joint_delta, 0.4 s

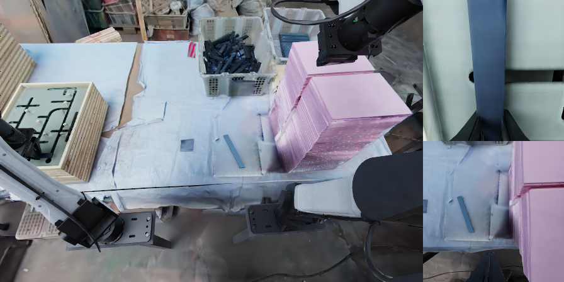R joints -13 77 97 -84 -6 -12, 275 -276 499, 44 0 -90, 0 -100 0, 0. L joints 50 130 86 -44 -2 -39, 259 550 150, -1 4 -100, 100 -2 -1, 17. Camera -74 0 768, 50 -7 -86, -7 -100 4

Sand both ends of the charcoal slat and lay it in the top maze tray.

L500501506496501499483
